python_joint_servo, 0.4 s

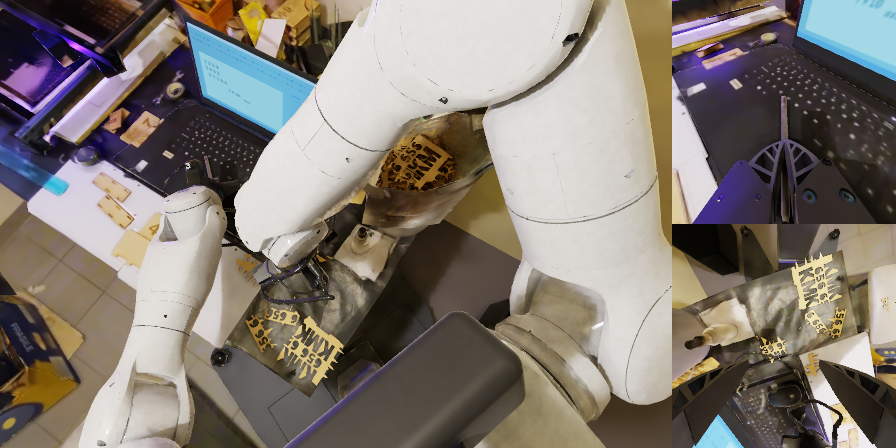R joints -138 92 123 -118 22 -8 28, 282 -27 165, 0 0 -100, -3 100 0, 89. L joints 49 -75 -31 -65 -63 36 27, 587 27 31, 61 -20 -77, -32 -95 0, 7. Camera 113 7 848, 26 -19 -95, -59 -81 0
right.servo_j([-2.411, 1.614, 2.147, -2.068, 0.385, -0.141, 0.485])
right.gripper.move(0.089)
left.servo_j([0.856, -1.304, -0.536, -1.135, -1.092, 0.631, 0.468])
left.gripper.move(0.007)

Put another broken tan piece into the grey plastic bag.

right.servo_j([-2.496, 1.641, 2.101, -2.013, 0.319, -0.139, 0.447])
right.gripper.move(0.090)
left.servo_j([0.856, -1.304, -0.536, -1.135, -1.092, 0.630, 0.468])
left.gripper.move(0.000)
